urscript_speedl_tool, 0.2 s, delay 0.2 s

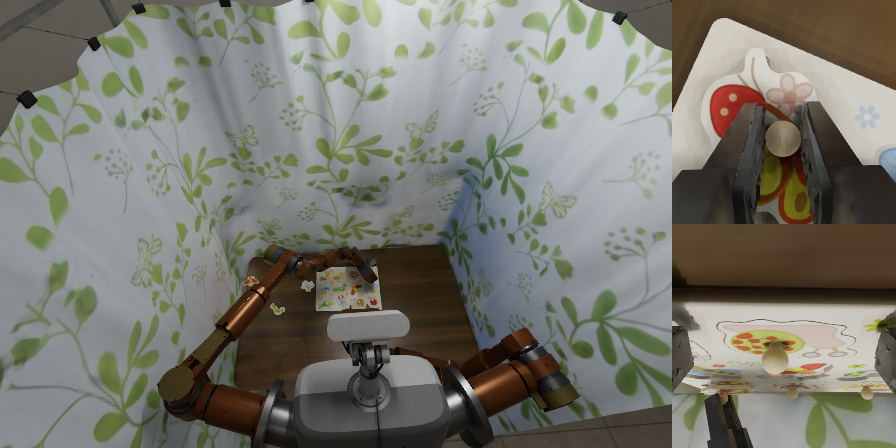R 75 1274 535, -2 71 71, -100 0 -3, 66. L 139 1267 706, 40 90 17, 43 -2 -90, 11. Camera 1298, -2 78 62, 100 2 0

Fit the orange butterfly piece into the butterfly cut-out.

speedl(in_tool([0.000, 0.000, 0.000, 0.00, 0.00, 0.00]), a=5) # right
rq_move(59) # right
speedl(in_tool([-0.006, 0.002, 0.003, -0.03, 0.02, 0.00]), a=5) # left
rq_move(255) # left
